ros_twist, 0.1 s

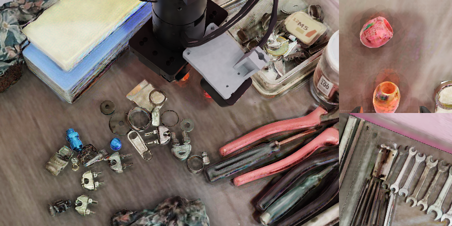R 277 -283 317, 46 -1 -89, -2 -100 0, 98. L 358 112 33, -1 1 -100, -100 1 1, 33. Camera 53 -134 819, 29 25 -92, 63 -78 -1

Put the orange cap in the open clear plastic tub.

right_twist: {linear: {x: 0.000, y: 0.000, z: 0.000}, angular: {x: 0.00, y: 0.00, z: 0.00}}
right_gripper: {position: 0.098}
left_twist: {linear: {x: 0.001, y: 0.001, z: -0.024}, angular: {x: 0.00, y: 0.00, z: 0.00}}
left_gripper: {position: 0.032}
